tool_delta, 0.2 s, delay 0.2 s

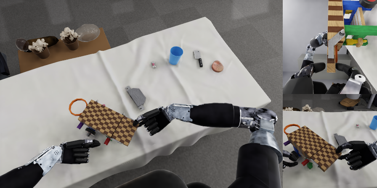R -20 643 196, -91 2 -41, 1 100 3, 19, tips 27 22 142, 16 63 141, 2 26 75, -14 30 76, -32 34 79. L -150 666 135, 97 1 24, -1 100 0, 17, tips -16 28 139, -5 69 135, 6 33 70, 22 35 69, 39 39 70. Camera 764, 1 89 45, 100 -1 0

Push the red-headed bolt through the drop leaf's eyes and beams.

R500500466500500500507t500501500i500500500 L500500500500500500507t500500500i500500500r500500500
